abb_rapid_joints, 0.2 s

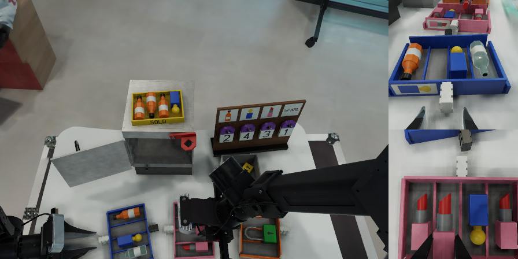R joints 40 100 41 -9 -20 -46, 207 -42 53, 0 49 -87, 100 1 0, 18. L joints 23 131 34 -25 68 125, 199 216 23, 18 -93 -31, -98 -19 0, 30. Camera -28 -5 780, 57 -3 -82, -4 -100 1
T_ROB_R: MoveAbsJ [40.4,99.9,41.2,-8.8,-20.4,-45.7], vmax, fine, tool0;
T_ROB_R: g_MoveTo 17.8;
T_ROB_L: MoveAbsJ [22.8,130.7,34.5,-24.6,68.1,125.2], vmax, fine, tool0;
T_ROB_L: g_MoveTo 29.9;

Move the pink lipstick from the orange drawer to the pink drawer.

T_ROB_R: MoveAbsJ [40.3,99.9,41.1,-8.5,-20.7,-45.8], vmax, fine, tool0;
T_ROB_R: g_MoveTo 0.0;
T_ROB_L: g_MoveTo 30.4;
